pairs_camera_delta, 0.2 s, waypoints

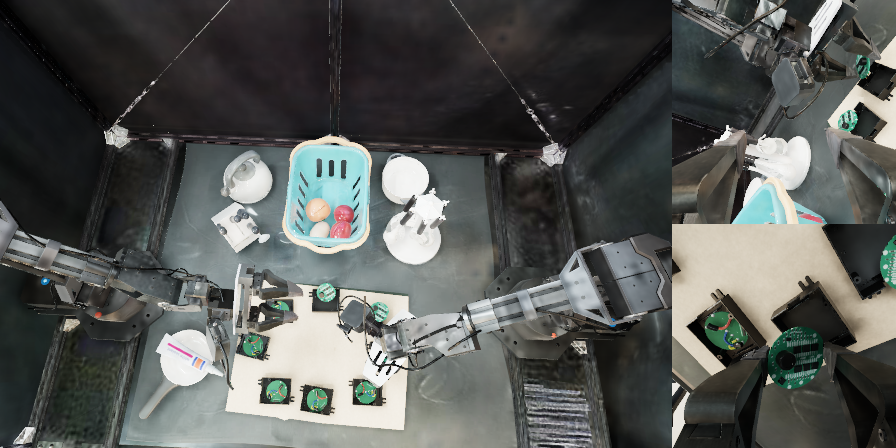R 98 276 846, -12 43 89, 56 -71 42, 38. L -75 145 733, 98 14 13, -19 77 61, 57. Camera 959, 1 -34 -94

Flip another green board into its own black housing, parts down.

R: position x=-29 y=-27 z=-29 rotation rx=-4.7 ry=-8.5 rz=+7.4 grip=-7 | L: position x=+0 y=+0 z=+0 grip=+1
